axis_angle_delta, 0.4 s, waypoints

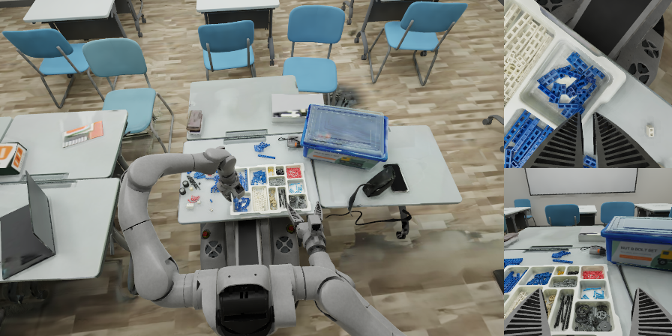R 362 -249 158, 93 2 -37, 2 -100 -3, 119. L 469 65 49, 0 0 -100, -61 79 0, 15. Camera -129 -33 1271, 53 -1 -85, -5 -100 -3

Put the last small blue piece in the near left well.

left position: 1.2 11.0 -1.3; rotation: -0.03 0.08 -1.00 6.1; gripper: 1.6
